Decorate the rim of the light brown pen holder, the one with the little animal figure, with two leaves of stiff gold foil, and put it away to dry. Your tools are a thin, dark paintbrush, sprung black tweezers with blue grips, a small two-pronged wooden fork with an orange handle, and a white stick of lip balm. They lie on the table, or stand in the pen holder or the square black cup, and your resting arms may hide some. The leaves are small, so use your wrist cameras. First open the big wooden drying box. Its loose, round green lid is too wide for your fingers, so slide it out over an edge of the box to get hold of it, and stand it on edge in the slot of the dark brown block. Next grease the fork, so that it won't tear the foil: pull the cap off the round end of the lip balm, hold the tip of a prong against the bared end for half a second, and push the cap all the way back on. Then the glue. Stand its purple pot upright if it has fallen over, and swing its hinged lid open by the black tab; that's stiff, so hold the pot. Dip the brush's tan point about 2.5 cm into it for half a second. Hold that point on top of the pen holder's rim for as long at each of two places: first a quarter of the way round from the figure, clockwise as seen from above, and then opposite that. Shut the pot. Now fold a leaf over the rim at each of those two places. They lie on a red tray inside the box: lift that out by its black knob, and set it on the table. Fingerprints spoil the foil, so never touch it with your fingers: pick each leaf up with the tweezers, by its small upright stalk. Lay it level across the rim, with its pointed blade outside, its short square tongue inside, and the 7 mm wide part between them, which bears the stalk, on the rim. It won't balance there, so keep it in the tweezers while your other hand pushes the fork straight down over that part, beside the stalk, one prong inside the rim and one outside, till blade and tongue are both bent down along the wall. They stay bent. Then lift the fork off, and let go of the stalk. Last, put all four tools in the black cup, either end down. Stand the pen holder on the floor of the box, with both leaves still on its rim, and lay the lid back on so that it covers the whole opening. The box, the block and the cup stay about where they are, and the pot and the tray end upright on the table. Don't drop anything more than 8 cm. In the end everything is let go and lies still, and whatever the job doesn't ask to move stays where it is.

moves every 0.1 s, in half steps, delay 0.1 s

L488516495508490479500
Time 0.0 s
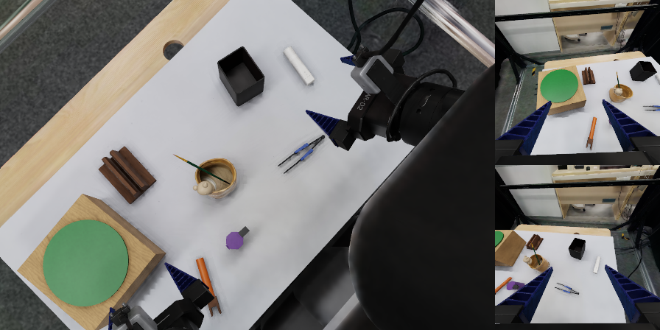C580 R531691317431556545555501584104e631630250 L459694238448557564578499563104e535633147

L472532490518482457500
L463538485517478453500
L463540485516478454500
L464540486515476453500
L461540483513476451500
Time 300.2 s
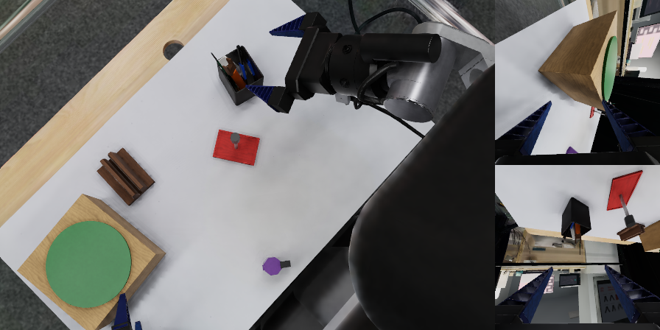C580 R505702331432568528461500408103e616649282 L447730226472556578491418556103e453626163

L496500501
hold
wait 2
L515494487500500500500
L532486472
L544468459
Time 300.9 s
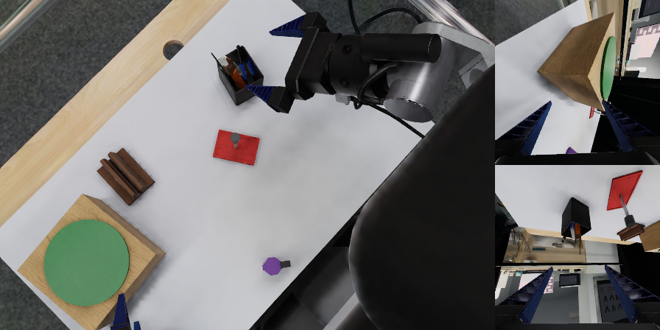C580 R505702331432568528461500408103e616649282 L448729225472556578492417556103e453625162

L545452461e515458442
L528468478e514472456
L508490493
hold
hold
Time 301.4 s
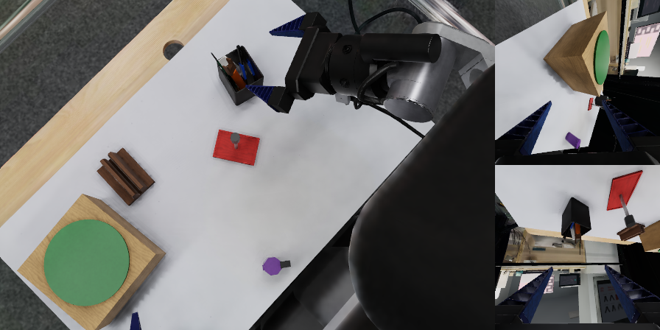C580 R505702331432568528461500408103e616649282 L454723219472556578491418556103e455619154

hold
hold
hold
hold
hold
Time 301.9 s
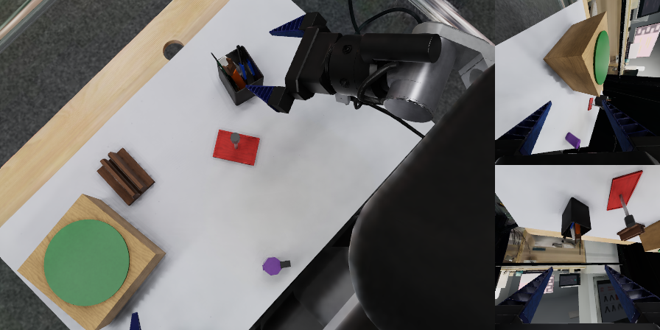C580 R505702331432568528461500408103e616649282 L454723219472556578491418556103e455619154

hold
hold
hold
hold
hold
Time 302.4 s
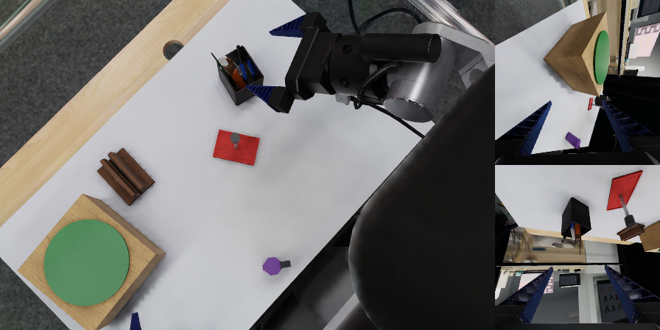C580 R505702331432568528461500408103e616649282 L454723219472556578491418556103e455619154

hold
hold
hold
hold
hold
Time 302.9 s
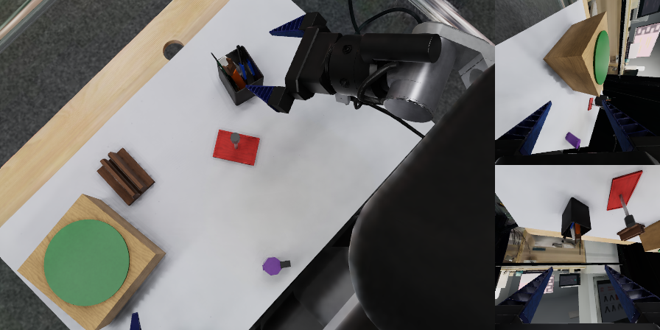C580 R505702331432568528461500408103e616649282 L454723219472556578491418556103e455619154

done
